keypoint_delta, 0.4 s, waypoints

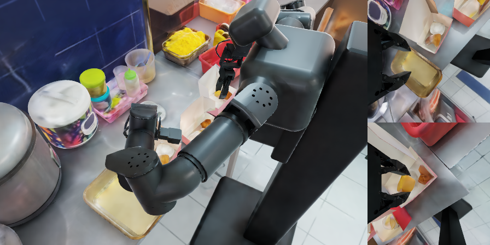R 192 1060 1048, -19 96 -18, 21 -14 -97, 53. L -167 925 544, -18 98 -7, 1 -7 -100, 67. Camera 1132, 0 78 63, 100 0 0

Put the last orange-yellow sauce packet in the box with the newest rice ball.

R499507500502500495499501503 L499500500501498495501500504
